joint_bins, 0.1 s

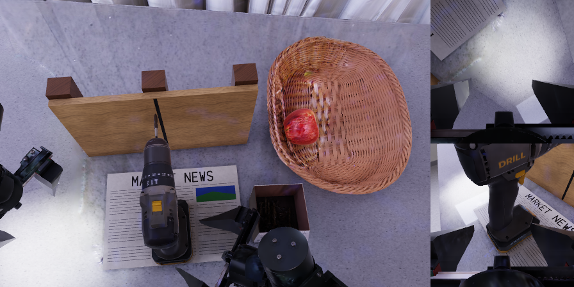R joints 39 92 20 39 -23 172, 234 27 112, 35 80 -49, 88 -46 -11, 83. L joints 7 99 69 -64 1 -50, 282 286 140, -7 0 -100, -85 53 6, 83. Camera 143 0 709, 42 -1 -91, -1 -100 1

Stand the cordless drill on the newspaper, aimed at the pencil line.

128 127 128 128 128 128 254 128 128 128 128 128 128 255
